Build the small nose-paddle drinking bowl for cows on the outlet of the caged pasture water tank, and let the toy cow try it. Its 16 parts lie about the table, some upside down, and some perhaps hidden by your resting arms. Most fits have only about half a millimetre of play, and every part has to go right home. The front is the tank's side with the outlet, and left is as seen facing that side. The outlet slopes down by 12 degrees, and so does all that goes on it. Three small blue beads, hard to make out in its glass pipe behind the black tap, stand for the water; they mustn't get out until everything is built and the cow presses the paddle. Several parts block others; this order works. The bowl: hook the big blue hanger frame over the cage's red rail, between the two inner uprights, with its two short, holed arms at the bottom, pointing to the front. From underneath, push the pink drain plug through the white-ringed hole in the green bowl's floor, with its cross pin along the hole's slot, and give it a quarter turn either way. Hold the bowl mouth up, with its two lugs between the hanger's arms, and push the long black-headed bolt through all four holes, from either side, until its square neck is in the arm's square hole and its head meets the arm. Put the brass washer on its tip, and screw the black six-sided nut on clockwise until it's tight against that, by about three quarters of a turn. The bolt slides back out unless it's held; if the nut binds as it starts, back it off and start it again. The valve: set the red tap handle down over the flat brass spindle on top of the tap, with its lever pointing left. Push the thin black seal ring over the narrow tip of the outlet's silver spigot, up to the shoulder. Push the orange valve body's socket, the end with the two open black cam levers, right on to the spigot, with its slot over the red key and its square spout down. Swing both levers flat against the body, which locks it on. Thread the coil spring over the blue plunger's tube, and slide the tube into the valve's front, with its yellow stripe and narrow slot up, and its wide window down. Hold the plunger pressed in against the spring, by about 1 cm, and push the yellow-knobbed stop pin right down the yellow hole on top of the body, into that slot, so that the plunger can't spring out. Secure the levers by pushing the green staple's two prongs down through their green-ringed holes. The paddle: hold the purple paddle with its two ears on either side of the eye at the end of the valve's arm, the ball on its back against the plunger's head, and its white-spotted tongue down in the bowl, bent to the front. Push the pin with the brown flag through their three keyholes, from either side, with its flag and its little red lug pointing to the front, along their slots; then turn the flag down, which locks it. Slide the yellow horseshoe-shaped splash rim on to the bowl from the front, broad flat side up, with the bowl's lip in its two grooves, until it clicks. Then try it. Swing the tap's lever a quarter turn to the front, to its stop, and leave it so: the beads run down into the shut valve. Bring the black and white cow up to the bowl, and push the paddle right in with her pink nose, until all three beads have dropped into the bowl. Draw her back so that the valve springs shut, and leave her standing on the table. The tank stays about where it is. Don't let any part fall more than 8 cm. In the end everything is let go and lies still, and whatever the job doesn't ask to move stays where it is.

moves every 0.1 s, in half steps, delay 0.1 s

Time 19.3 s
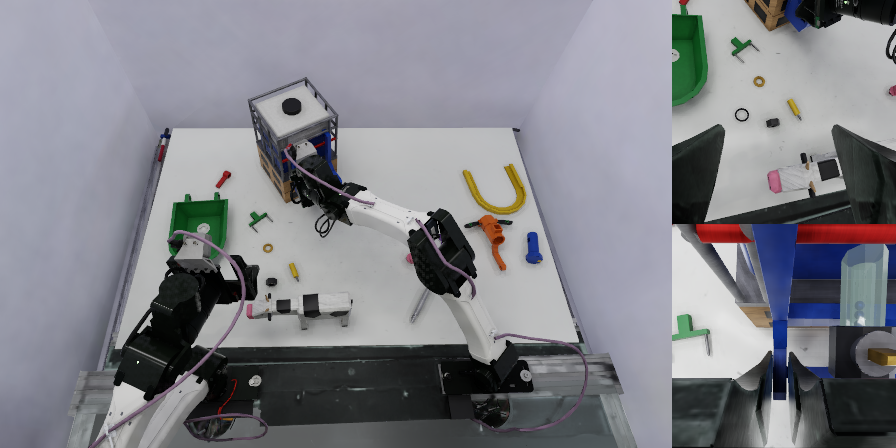C559 R485723414456553572585500552010 L455690342522533592595473487093

R502512498
R502512498
R502512498
R502512498
R502512498
R500512498
R500512498
R502512498
R502510498
R502514498
R502518498
R502522498
R502524498
R496520493
R493516489498498502490
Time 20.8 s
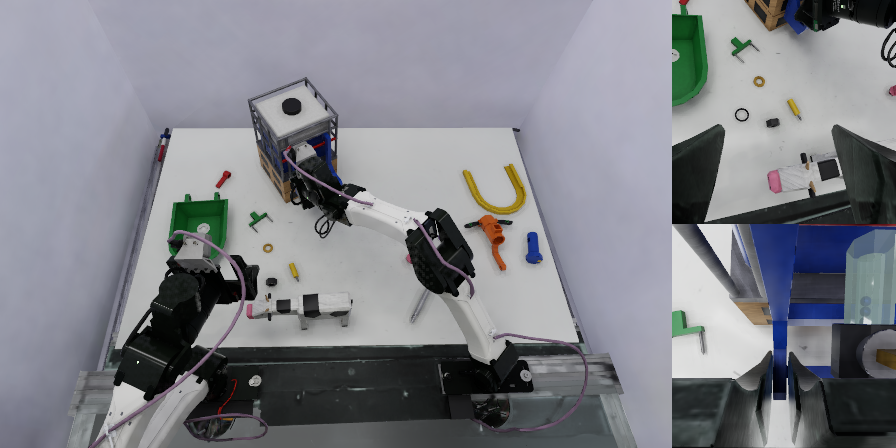C559 R485726414457555572585499553010 L455690342522533592595473487093

R493510489
R493514489
R493518489
R493522489
